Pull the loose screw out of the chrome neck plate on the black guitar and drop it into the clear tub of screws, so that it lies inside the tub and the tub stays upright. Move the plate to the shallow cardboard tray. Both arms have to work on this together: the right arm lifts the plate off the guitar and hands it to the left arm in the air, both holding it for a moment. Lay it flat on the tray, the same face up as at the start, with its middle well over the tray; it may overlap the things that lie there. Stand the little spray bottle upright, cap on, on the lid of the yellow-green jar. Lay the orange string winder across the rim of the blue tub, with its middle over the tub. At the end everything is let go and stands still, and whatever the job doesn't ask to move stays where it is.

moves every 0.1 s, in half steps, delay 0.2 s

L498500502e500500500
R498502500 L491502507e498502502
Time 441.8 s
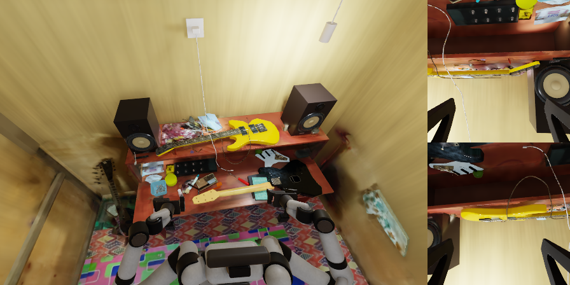C550 R579697347494562578400495496089e619711254 L452696338495561579400500494089e423710241

L483506515500496498500e498502506
R496504500 L475508520498496496500e495504510
R498504500 L470512528498494494500e495506512
L464514534501494492500e493506516
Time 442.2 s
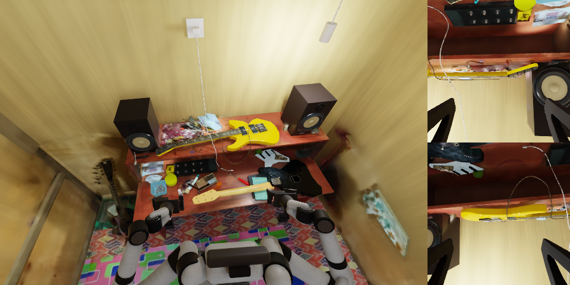C550 R579697347494562578400495496089e619711254 L450698340495562578400501493089e423711242

L459518539501494492500e493508516
L453524541499492492500e493508520
L453530545497492492500e490508523
L455538547497492492500e490508525
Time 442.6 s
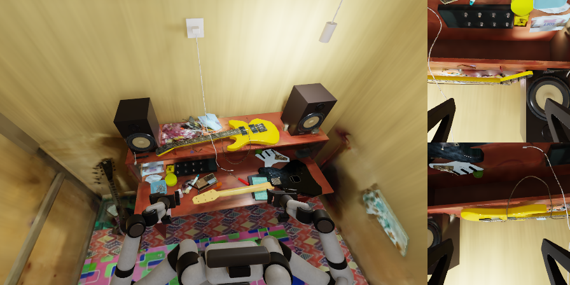C550 R579697347494562578400495496089e619711254 L443705347495565576401506489089e421712245

L456544549496492494500e492508526
L459550547494494494500e492510528
L461556547492494493500e492510529
L467562548492496495500e492510529
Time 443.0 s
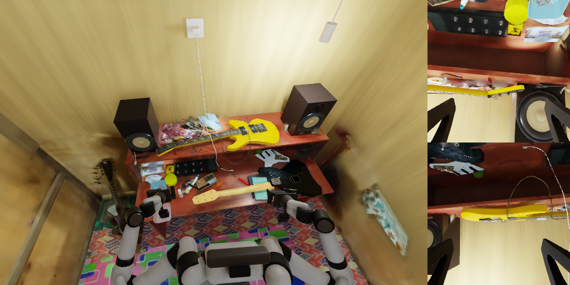C550 R580697347494562578400495496089e619711254 L435716357496569572402511484089e420714250

L473566544492498497500e494508530
L479570541492498499500e496508530
L485572537492500499500e496508530
L496574534490502499500e496508530
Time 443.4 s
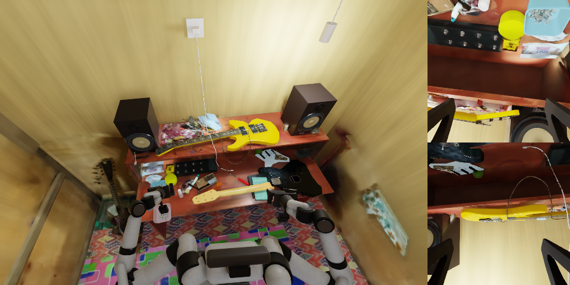C550 R580697347494562578400495496089e619711254 L430732365496575566402511482089e418716256

L500574530490504501500e498506530
L506572527492506503500e498506528
L511570521492508505500e500504526
L515568517492508505500e500504526
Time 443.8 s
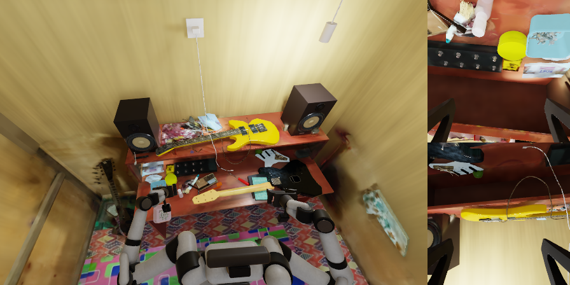C550 R579697347494562578400495496089e619711254 L432749371498580559402509485089e418718262

L517562513492508505500e500502524
L519556509492510505500e500502522
L520550507494510506500e501502520
L518544505496510506500e501500518
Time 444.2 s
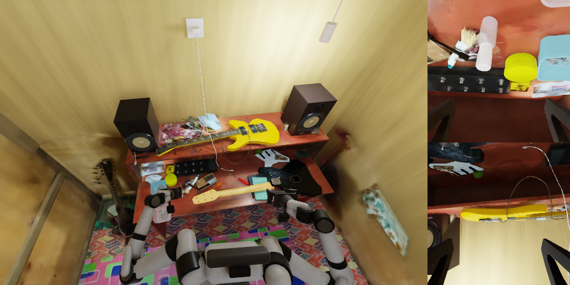C550 R579697347494562578400495496089e619711254 L438764372500585553400505492089e418719267

L516538501496510504500e501500514
L514532499496508504500e501500512
L510526501496506504500e501500512
L506518502498504504500e501500508
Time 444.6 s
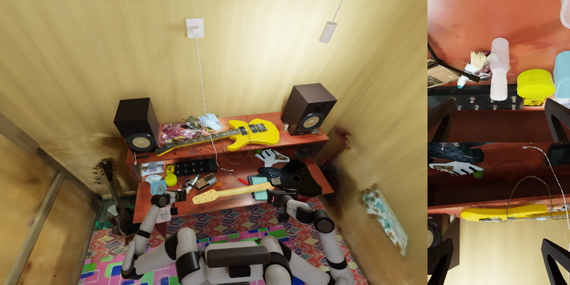C550 R579697347494562578400495496089e619711254 L443773371502587549400502500089e418719270

L498508504e500500504
L494502504e500498502
L494502502
L494500502
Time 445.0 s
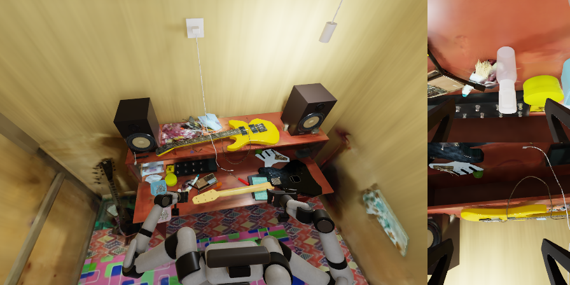C550 R579697347494562578400495496089e619711254 L445775371502588548400501502089e418719271

L494500502
L494502502
L494502502
L494500502
L496500502
hold
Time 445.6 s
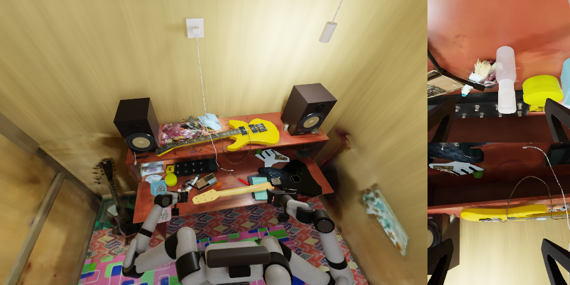C550 R579697347494562578400495496089e619711254 L444776371501588548400501502089e418719271

hold
hold
hold
R511518515496508502460 L498518506506490500465
R524534530492516505460 L497536514512480499465
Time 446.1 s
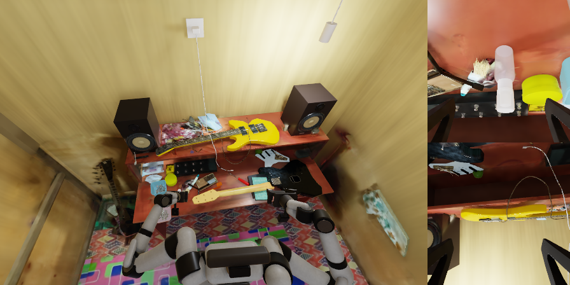C550 R579697347494562578400495496089e619711254 L444775372501587549400500501089e419720270

R531546538488522505460 L497554514512478499479
R533548540488522505473e506510523 L497560512508478501500
R531548540488522505488e506512527 L493548520506486500500
R533536540492524503500 L496540524504494500500
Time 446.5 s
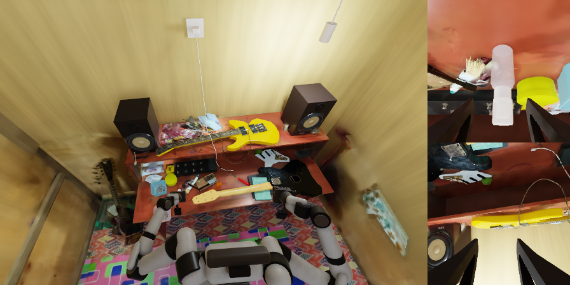C550 R585707354500569573401490509029e620711255 L443783376494583556401501488053e422725270

R537534543492524503500 L496528526
R533544542490522505500 L498516526
R535544541488522505500 L497514520
R535546539488522505500e510498529 L499514514
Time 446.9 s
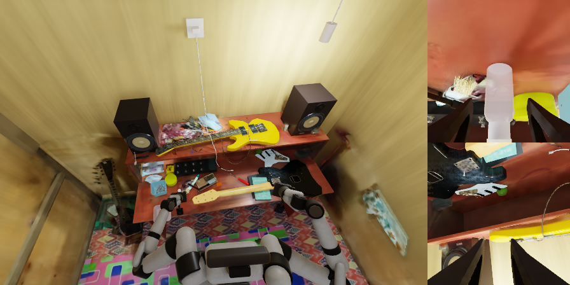C550 R591715363508573568404487526026e622711260 L442791380492582557401501485053e425729272

R535546541488524503500e510498533 L501506508
R535536543492524503500 L502500506
R535532543492522503500
R535540543488522505500
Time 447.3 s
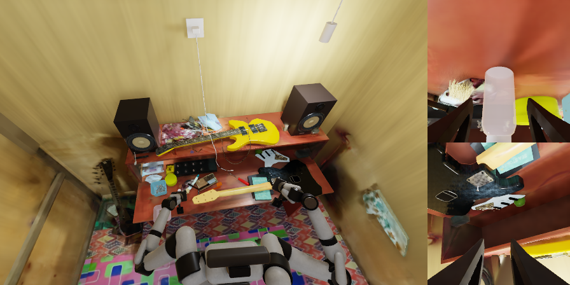C550 R598725371515579559410486542026e624710265 L442793381492582557401501485053e426730274

R533542542488522505500
R533540542490522503500
R531540542490522503500
R531540544490520505500
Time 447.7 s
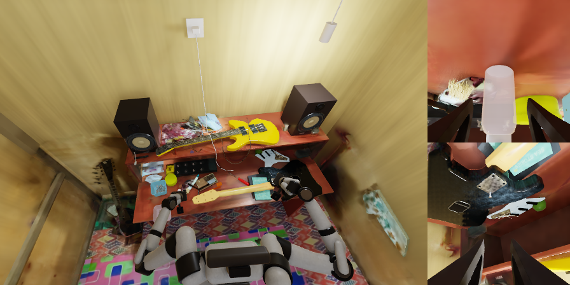C550 R605735379520585549419486557026e626704273 L442793382492582557401501485053e427730274

R533538544490520505500
R531536544490522503500
R527538544490522505500
R527538546490520505500
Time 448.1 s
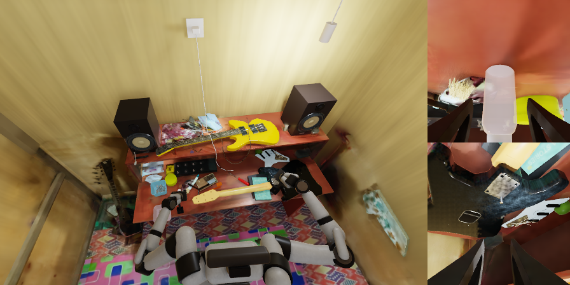C550 R612744387523590538430488571026e627697282 L442793382492582557401501485053e427730274

R531538546490520505500
R529536546490520503500e474414586
R514518529494512502500e480434557
R512504529496508500500
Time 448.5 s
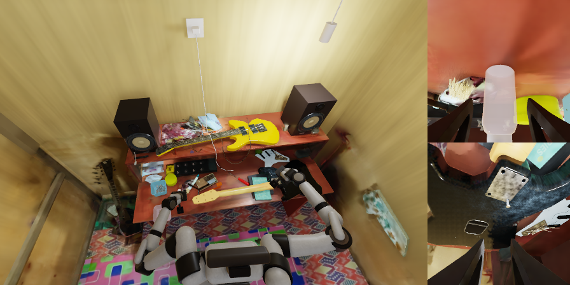C550 R619755395523594526443491582026e625687295 L442793382492582557401501485053e427730274

R513504539498512504500
R520524529494514502500
R505524510494506502500
R503518508494504502500e478482532
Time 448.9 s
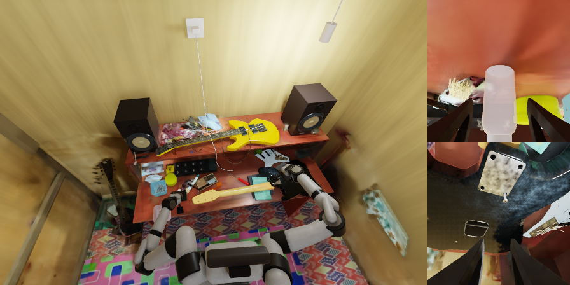C550 R622757401524595522450493586026e620678305 L442793382492582557401501485054e427730274

R507514513496506502500e473480536
R509510517496506500500
R501504518498504502500
R503510510498504502500
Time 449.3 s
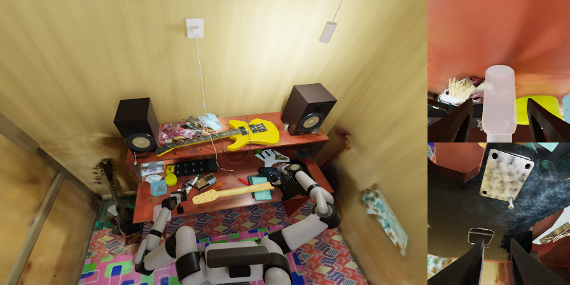C550 R624761403524596518454495588026e616676312 L442793382492582557401501485054e427730274

R502514506498504502500e478492525
R501512510498504502500e474490528
R503504512498504500500
R499496514
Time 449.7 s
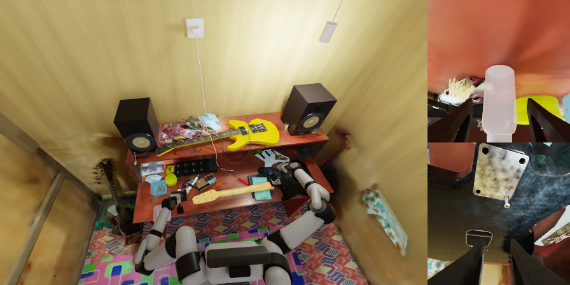C550 R626764404523596514457497590026e613676315 L442793382492582557401501485054e427730274

R496502504
R494504500
R494500502
R494498502
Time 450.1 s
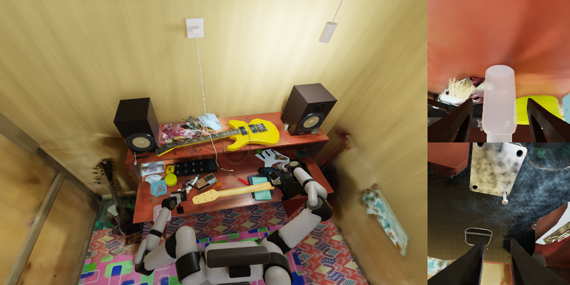C550 R626763405524596515458497591026e611676317 L442793382492582557401501485054e427730274

R494500502
R496498502
hold
hold
hold
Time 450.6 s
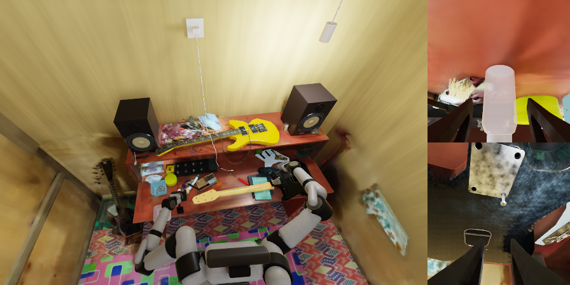C550 R625763406523596515458496591026e611676318 L442793382492582557401501485054e427730274

L500500500498500500469
L502500500498500500469
L502500498500500500481
L502502496
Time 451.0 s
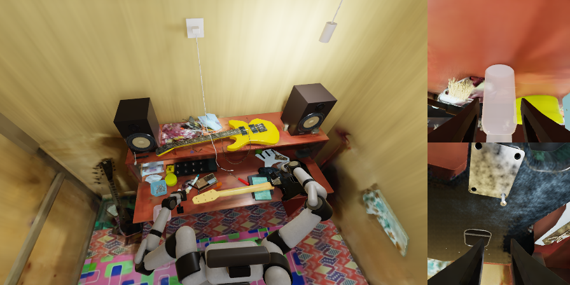C550 R625763406523596515458496591026e611676318 L442792382492582557401501485027e427730274

L500482498
L500462498
L496446502500500502506
L494446502
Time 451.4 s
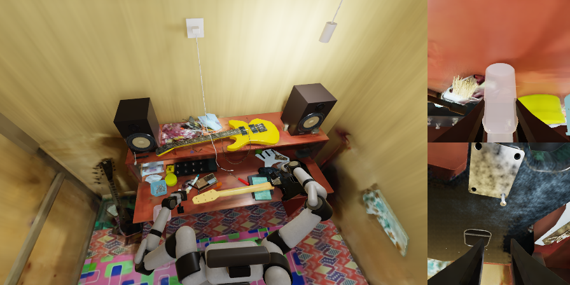C550 R625763406523596515458496591026e611676318 L443790381494582557401502485026e426729274

L496446502
L496442504
L496462502
L496484502
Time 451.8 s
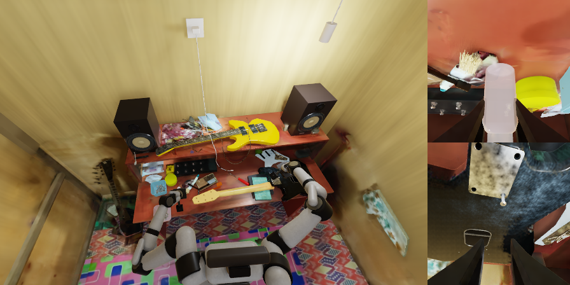C550 R625763406523596515458496591026e611676318 L443780381493583556401502485026e424727274

L496498500
L496498500
L496498500
L496498500
hold
L498498502
hold
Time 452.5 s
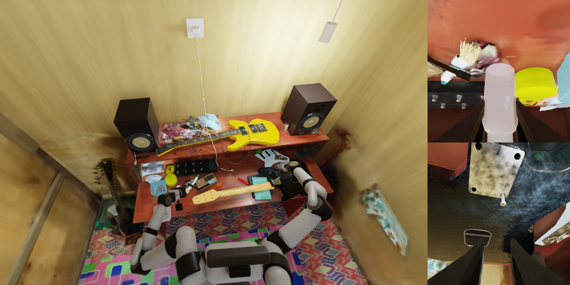C550 R625763406523596515458496591026e611676318 L442778381493582556401501485026e423726274

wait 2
R494518504498498500500 L484498521
R490536505 L469498540
R488550503498498502500 L458494555
R488552499e476516526 L464494558
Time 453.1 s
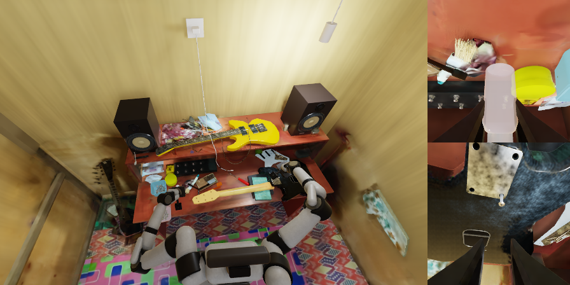C550 R625765407523596515457496590026e609677319 L438778385491583556401500485026e423725277

R492542501498498500500e476510524 L466494558
R492532501 L466494558
R494524506 L466492560
R498526500 L466492558
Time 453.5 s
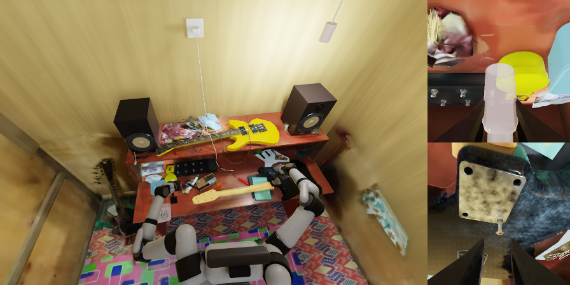C550 R622774407522596514456497590026e606681323 L430779395491583556401500485026e425722287

R500518498 L483490539
R500508500e489494509 L487490535
Re489490509 L487498535
L482498533
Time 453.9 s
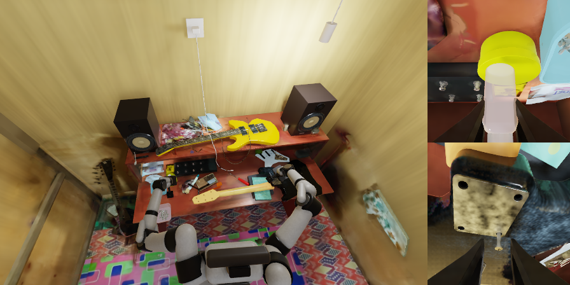C550 R622777406522597513456497590026e605683324 L424778403492583556401500485026e427718296

R498496504 L492492528e502468528
R498496504 L498500524e500468524
L495504518
L491504513
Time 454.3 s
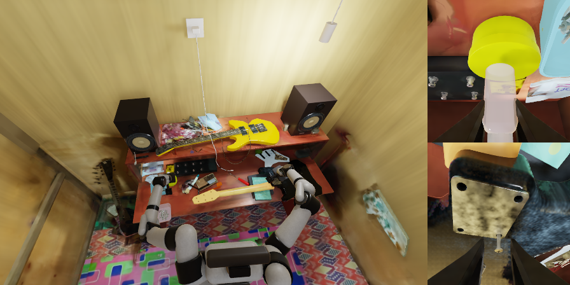C550 R622777406522597513456498590026e604682325 L422779408492583556401500486026e429715301

L497506514
L505512512e507480519
L503510512e507474521
L499500514
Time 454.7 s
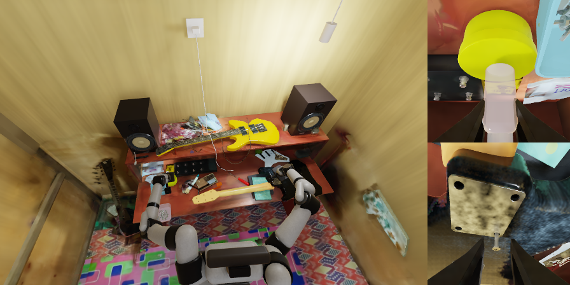C550 R622777407522596514456497590026e604682325 L419781410491583556401499485026e430712305

L499498510
L508500507
L508500505
L504500502
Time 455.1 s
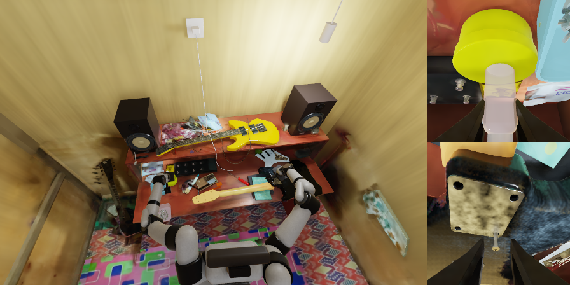C550 R622777407522596514456497590026e604682325 L419782411491583556401500485027e431709307

hold
hold
hold
hold
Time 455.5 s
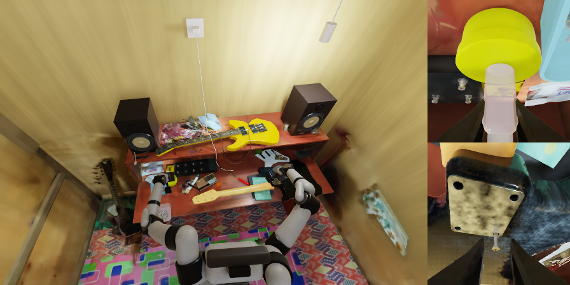C550 R622777407522596514456497590026e604682325 L419782411492582556401500485027e431710307

hold
R502500498500500500474 L500500500500500500525
R502500498500500500474 L500500500500500500525
R502500498500500500488 L500500500500500500516
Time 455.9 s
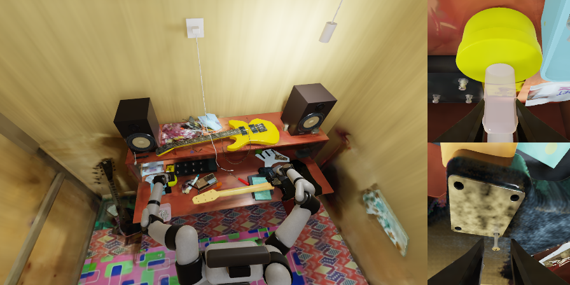C550 R622777407522597514456497590012e604682325 L419781411492582556401500485035e431709307

R504500498500500500494 Le498490502
R506480498500500500494 L503480484e475480478
R508458501500500500494 L504454470
R506442500 L493442459500496502500
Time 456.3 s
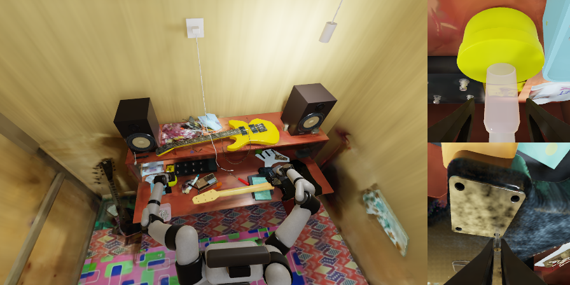C550 R622776407522597514456497590007e604680324 L422781411494582557401502486050e429707305

R504440500500500502494 L491452451496496500500
R478456492497502510494 L512470447487488491500
R457472483495504518494 L525470456483480485500
R438484476490504521494 L538470467483478479500
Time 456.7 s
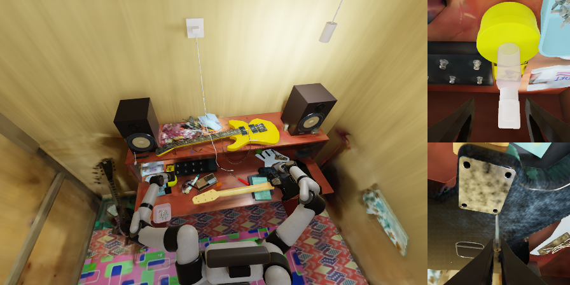C550 R621765407520597514456496590007e605674322 L423769403494584555402505482050e422702298

R435484477490504521494 L544476471482478477500
R433482481492504522494 L540478473479478478500
R433480483495504520494 L544472475481478479500
R435484479493504520494 L548474473482478477500
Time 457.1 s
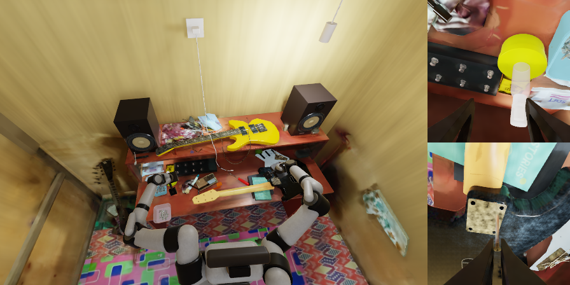C550 R608763402505600507459495591007e607671320 L432764397501590543408518465050e419697295

R433484479492504522494 L546480471482478477500
R435482481492506522494 L544480473481478479500
R435482481493506520494 L544476473481478479500
R435482481493504520494 L546476473480476476500
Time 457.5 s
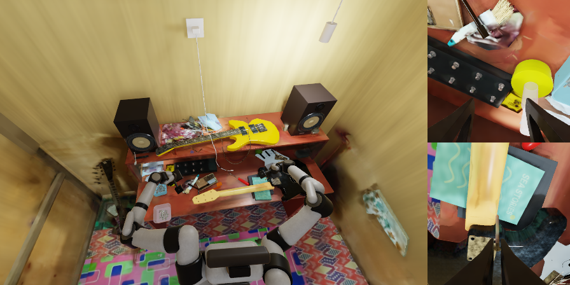C550 R593761398490599502462494592007e608668318 L442759392512594533419528449050e418693294

R435482481492502522494 L546478473480476476500
R437484480492504522494 L548480473480478476500
R435484479490504521494 L550482473480478476500
R433484479491504519494e498494500 L552482476479478478500
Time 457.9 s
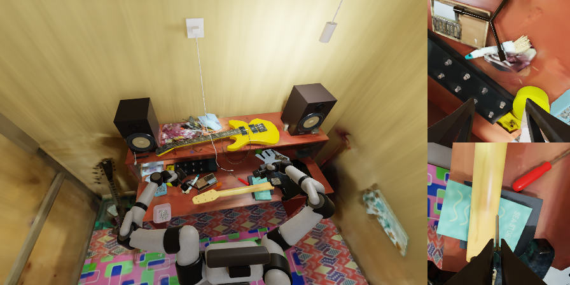C550 R580758394475597498466493594007e609668317 L453754388525594523435534432050e418690293

R435484481493504520494 L554482474479478478500
R433486479493504520494 L556482476480478476500e497502492
R433484481492504522494 L556484476480478476500e497504492
R433486481492504522494 L558490476480478475500
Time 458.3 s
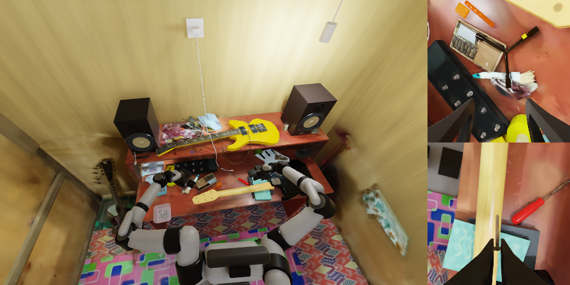C550 R566755390462592493469495595007e609667317 L464749384537591517453534419050e417688292

R435488481492504522494 L560494474478478474500
R433490479492504522494 L562494476478478474500
R435488479492504522494 L566490481480478475500
R435488479493504520494 L567488483482478475500
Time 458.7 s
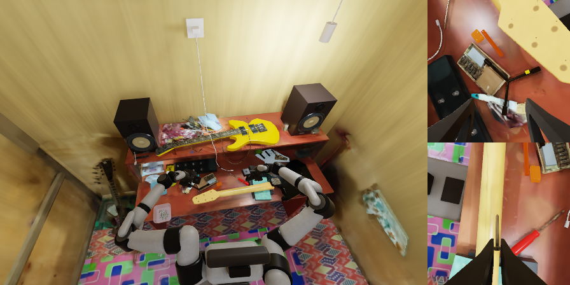C550 R552751386448585489472495596007e608668317 L475746381551585512473529408050e417689291

R435488479493504520494e491498509 L572488481482480473500
R433488479492504522494e487498511 L570488481480480473500
R431488479492502522494 L567490483480478473500
R461494487495502512494 L543498485487488483500
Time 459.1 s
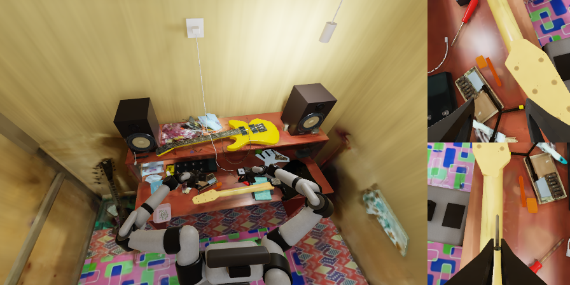C550 R539748382436575487476496597007e608668318 L488743379563577511493520402050e417690292

R463496485495500510494 L539498485487490485500
R459494487495502512494 L541496485485486485500
R455494485495500514494 L547494483487488483500
R475498490495500508494e485490511 L531498486491494489500
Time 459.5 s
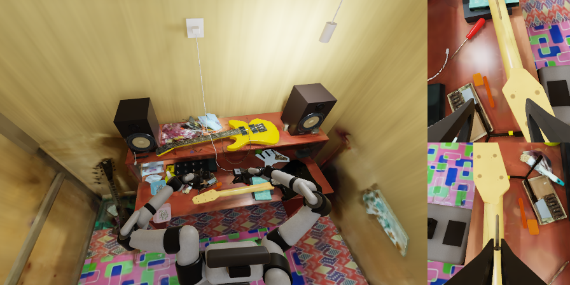C550 R530746380429569486478497598007e606668320 L496741377570570513506512401050e418692293

R480500493498500506495e485488511 L521502489491494491500
R478496492498500506494 L523500490491494491500
R474492492499500508494 L527500488493494489500
R480494495 L523500490493496491500
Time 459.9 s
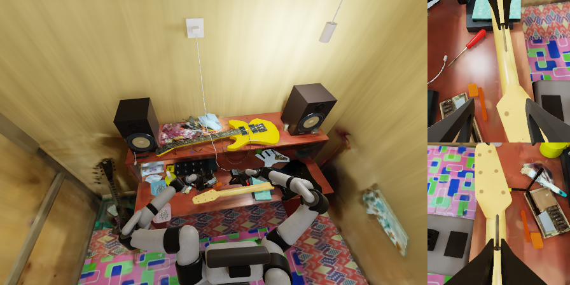C550 R525746378425564485479499598007e604668321 L500740377574566513512507401050e418693293

R482498493498500504495 L519504489492496493500
R482498493498500506494 L519502489492496493500
R482498493498500506494 L521502487493496491500
R482500493e489494507 L519502487492496493500
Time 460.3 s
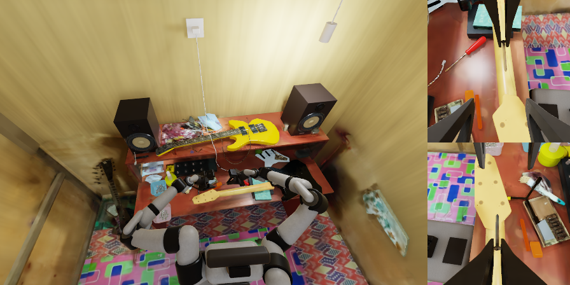C550 R522745378423562485480499598007e604668322 L504739376576563515516504401050e419694294

R488498495e489492507 L513504491494498496500
R496500496 L509502493
L507504492
L505504492
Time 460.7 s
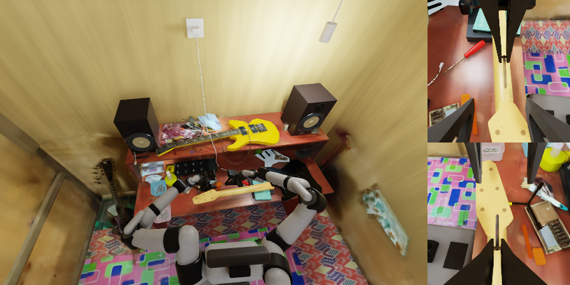C550 R520745377422561484480499598007e603668323 L505739376577561515518502402050e419695294

L505504492
L505504492
L504502494
L502502496
hold
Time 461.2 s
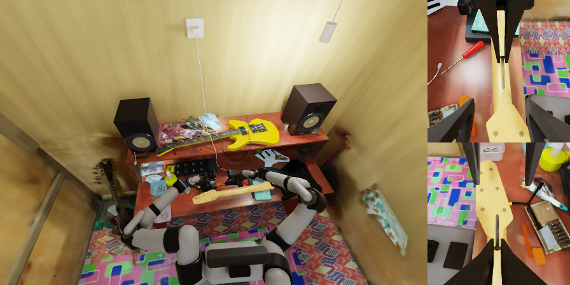C550 R520745377422561484479499598007e603667323 L506739375578561514518501402050e419695294

hold
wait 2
L518508501500500500473
L530516502498500500473
L532518502498500500485
